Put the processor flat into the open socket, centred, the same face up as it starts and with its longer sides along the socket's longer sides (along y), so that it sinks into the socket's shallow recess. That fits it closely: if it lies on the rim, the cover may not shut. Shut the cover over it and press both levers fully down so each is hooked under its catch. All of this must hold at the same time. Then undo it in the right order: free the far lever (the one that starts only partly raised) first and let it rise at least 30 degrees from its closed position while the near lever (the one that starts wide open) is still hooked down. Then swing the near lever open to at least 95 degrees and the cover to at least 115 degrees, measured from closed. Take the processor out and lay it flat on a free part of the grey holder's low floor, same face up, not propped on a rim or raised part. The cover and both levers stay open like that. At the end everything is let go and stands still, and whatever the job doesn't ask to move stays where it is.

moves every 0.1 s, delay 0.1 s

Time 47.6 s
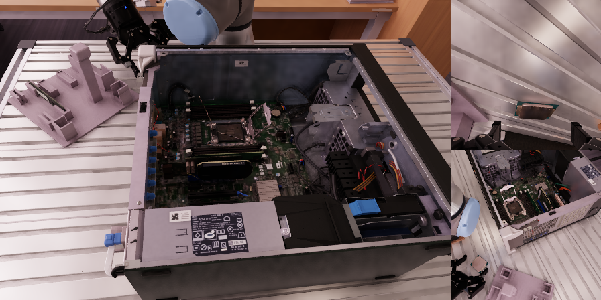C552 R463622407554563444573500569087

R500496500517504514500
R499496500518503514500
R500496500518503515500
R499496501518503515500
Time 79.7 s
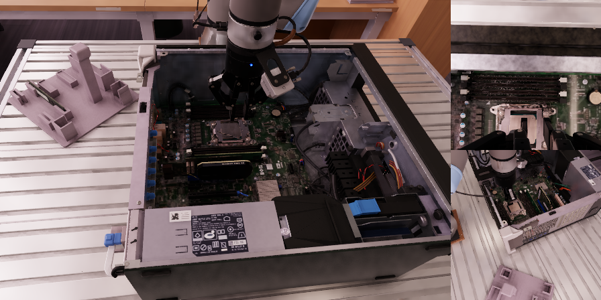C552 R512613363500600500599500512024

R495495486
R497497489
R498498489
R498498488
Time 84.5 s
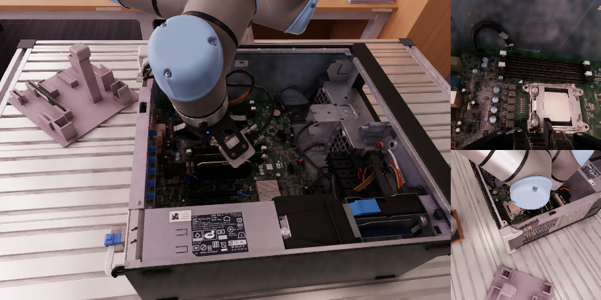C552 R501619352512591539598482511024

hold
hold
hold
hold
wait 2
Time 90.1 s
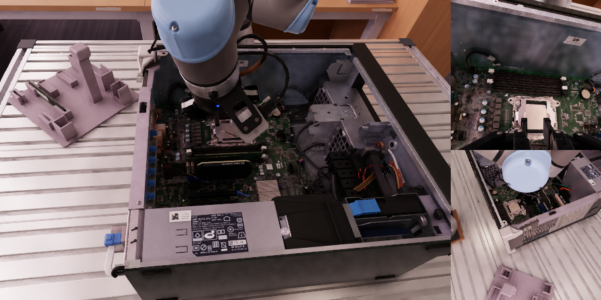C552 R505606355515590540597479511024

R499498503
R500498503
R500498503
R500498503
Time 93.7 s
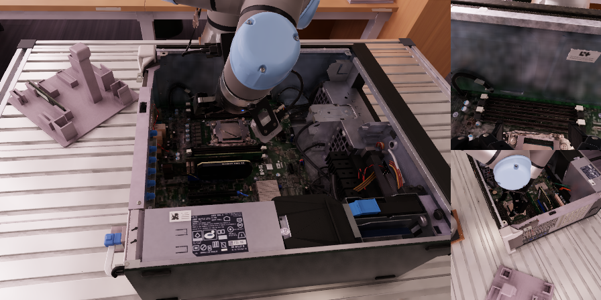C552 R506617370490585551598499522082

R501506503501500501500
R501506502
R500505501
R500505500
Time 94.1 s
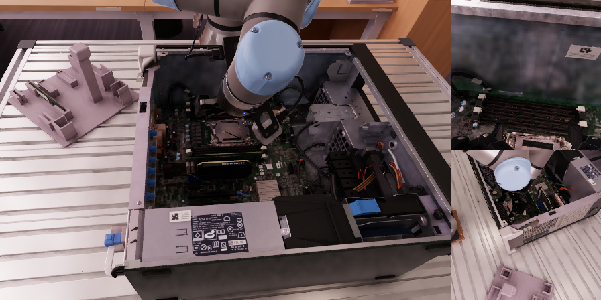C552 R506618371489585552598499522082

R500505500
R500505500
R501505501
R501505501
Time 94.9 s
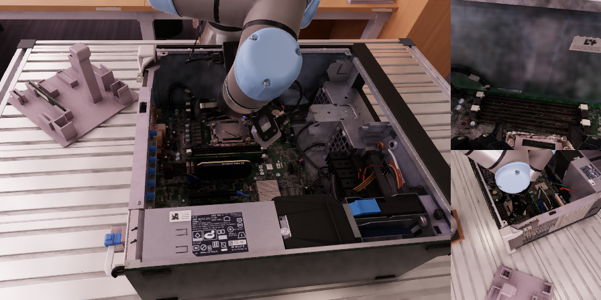C552 R506620371489585552598499522082

R500504500
R500505501
R500505501
R501505501
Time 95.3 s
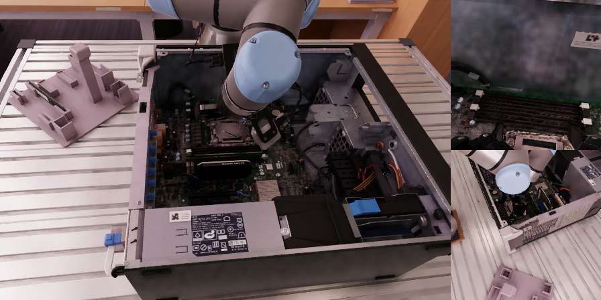C552 R506622371489585552598499522082

R501503500
R501502500
hold
hold
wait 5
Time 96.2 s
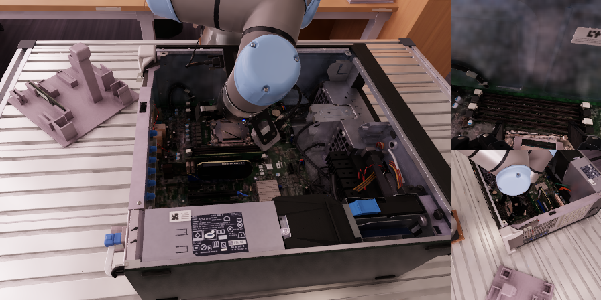C552 R506622371489584552598500522082

R499500500501500501500
hold
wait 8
R500500500500500500492
R500500500500500500492
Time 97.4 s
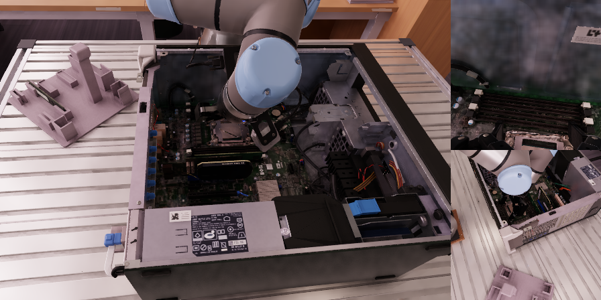C552 R506622371488584553598500522079

R500500500500500500492
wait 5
R500500500500500498500
R499499500500500497500
R499498500501500496500
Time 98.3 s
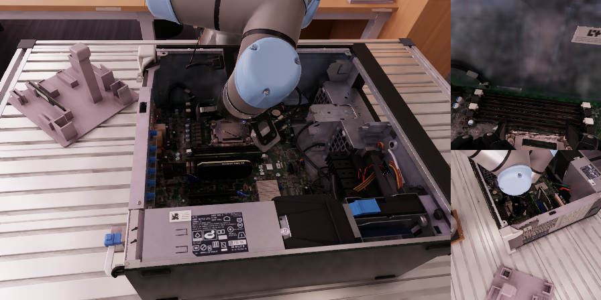C552 R506622371490584553598498522077

R499498500501500496500
R499498500501500496500
R499499500500500496500
R499498500500500496500
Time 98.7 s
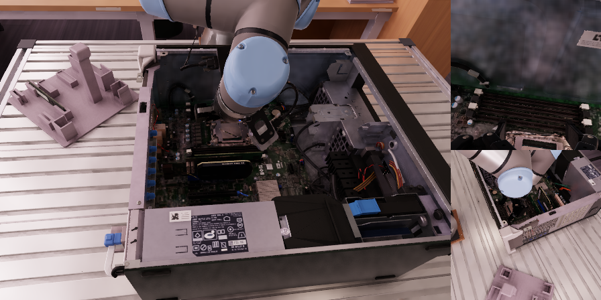C552 R506622371494584554597493522077

R499498500500500496500
R499498500500500496500
R499498500500500497500
R499498499500499497500
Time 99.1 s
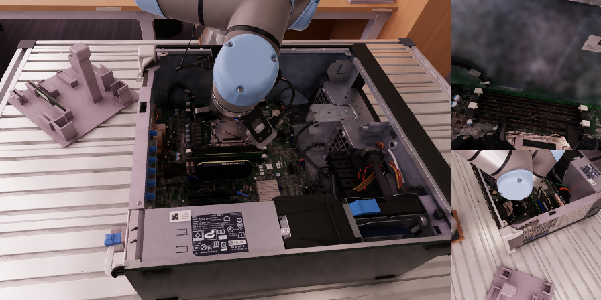C552 R506621371499584554597488521076

R499498500501499497500
R499498500501499496500
R499498500501500496500
R499499500500500496500
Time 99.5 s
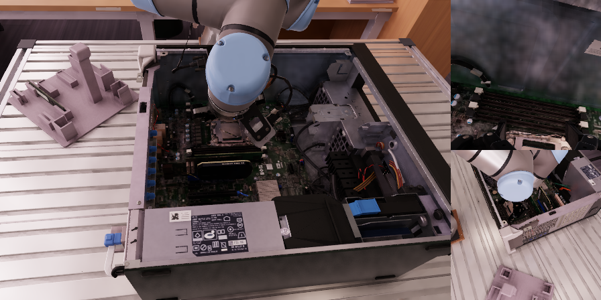C552 R506620371502584554596483522076

R499499500500500497500
hold
hold
hold
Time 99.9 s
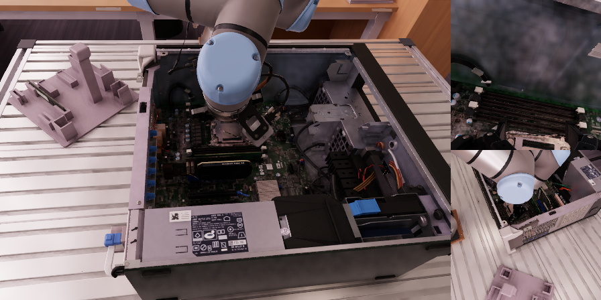C552 R506620371504584554596481522076

hold
R500493499500500505506
R500487499499500510506
R500483499499500513506
R500489500499500508500
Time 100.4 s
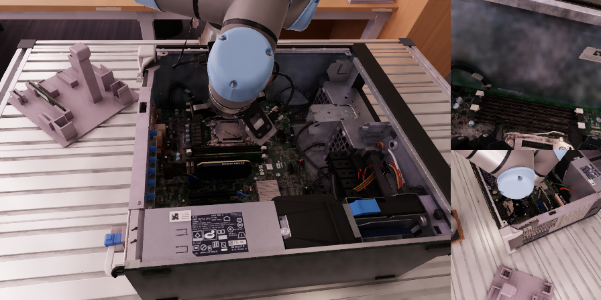C552 R506617371496584554597490522082

R500495500
hold
hold
hold
R504498500501501504460
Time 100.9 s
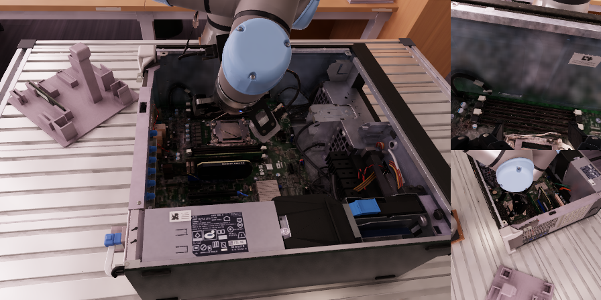C552 R506616371494584554597493522082

R507497500503503509460
R509497500505505512460
R509498501506505513460
R509498501506505512473
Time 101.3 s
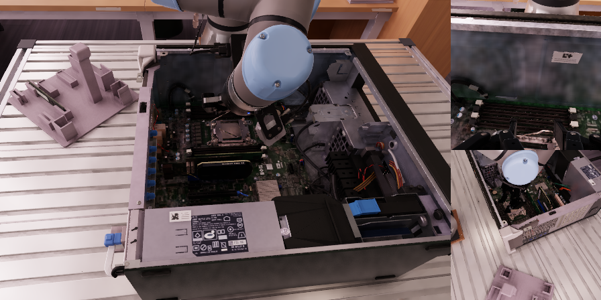C552 R509614371485580559598506516033

R510498501506504513484
R508498500505504511500
R506498500505504511500
R499499500503503506500
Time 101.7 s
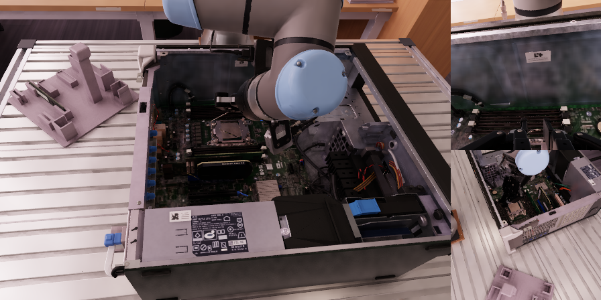C552 R512613371478574563598518512024

R493501500502501503500
R491499500
R492496500
R493492500
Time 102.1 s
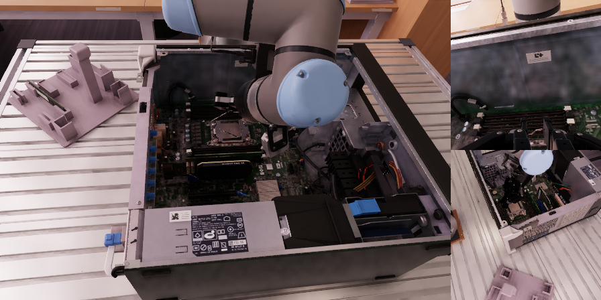C552 R509612371477572565597521512024

R493490499
R491489498
R489489498
R487488498
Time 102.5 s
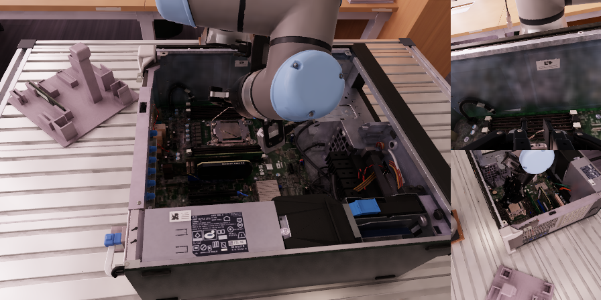C552 R506609371477572565597521512024

R489489499
R488490499
R487491498
R485492498
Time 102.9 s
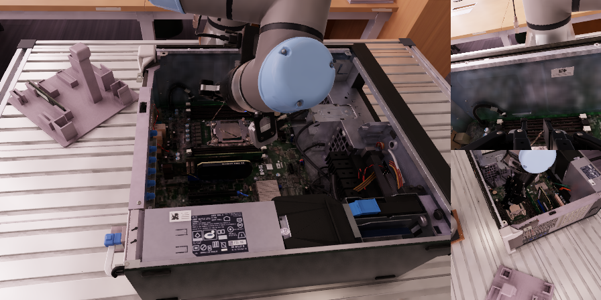C552 R502606371477572565597521512024

R490494498
R490497499
R490498499
R487498499
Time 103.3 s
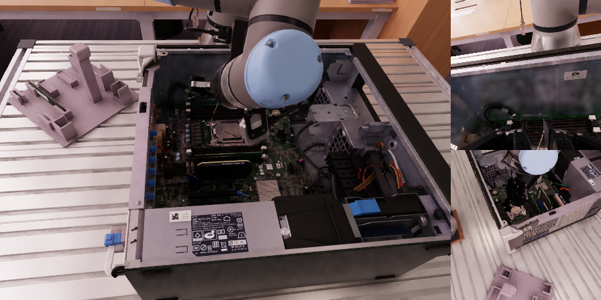C552 R498604370477572565597521512024

R489498499
R493499499
R493499498
R493500498
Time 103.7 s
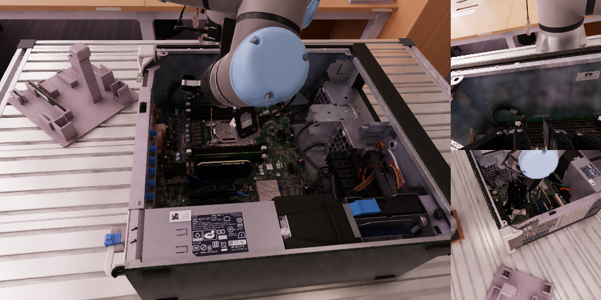C552 R495604370477572565597520512024

R491501498
R493501499
R493502499
R494502499
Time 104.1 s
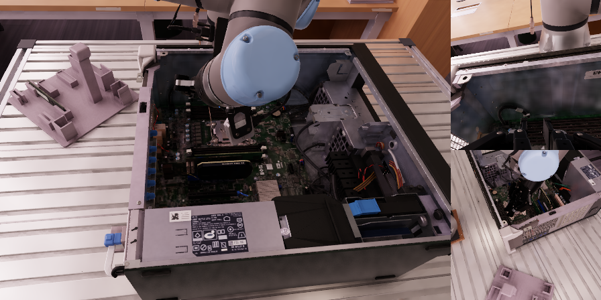C552 R492603369477573565597521512024

R494502499
R495502500
R498501499
R500501498
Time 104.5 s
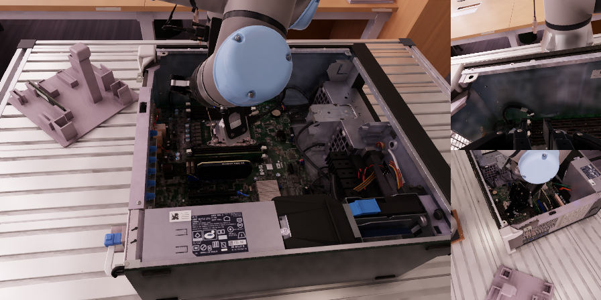C552 R491604369477573564597521512024

R501501497
R501501497
R501501497
R501501497
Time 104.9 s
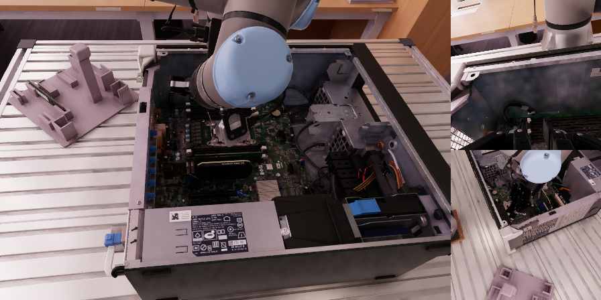C552 R491603368477573564597521512024

R501501497
R501500498
R501500498
R501501498
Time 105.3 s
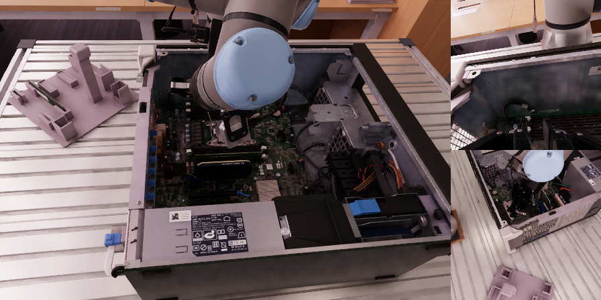C552 R491603367477573564597521512024

R501501497
R501501497
R501500497
R501501498
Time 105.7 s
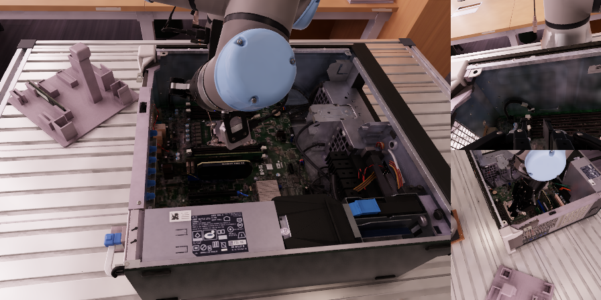C552 R491603366477573564597521512024

hold
R501502500
hold
hold
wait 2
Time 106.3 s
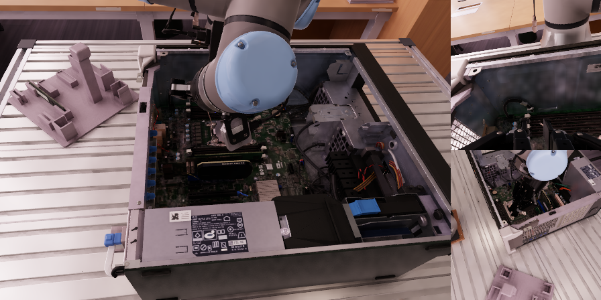C552 R492603366477573565597521512024

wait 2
R504501498495506502540
R507502496489512504540
R510502495485517506540
R509501494484517506540
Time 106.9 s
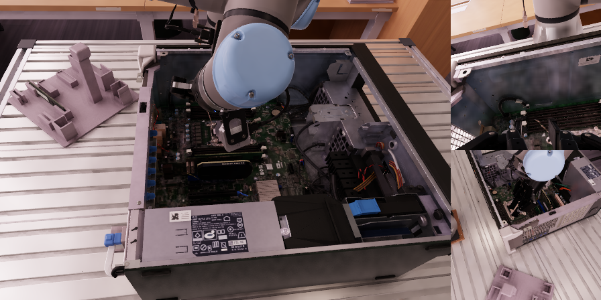C552 R494604365481578560597525498049

R510502494485517506533
R509502494485517506521
R510502494485517506509
R509501494484517506500
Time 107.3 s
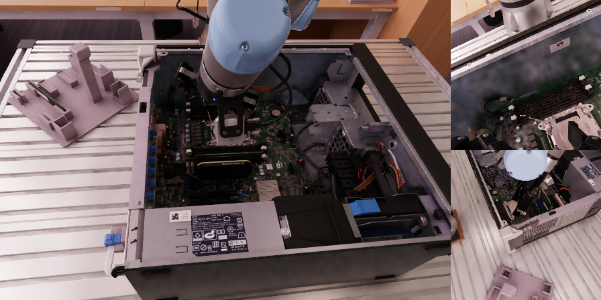C552 R498605362487588546591529470082

R509501494485516506500
R509501495485517505500
R508502495486517505500
R508502495486518504500
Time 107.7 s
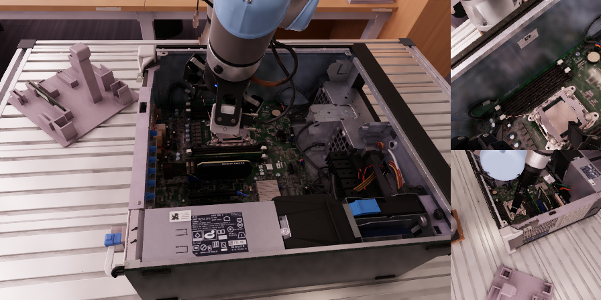C552 R501606360490594532580527446082

R507502496488518503500
R507502497488519502500
R506503498489520501500
R505504497489520500500
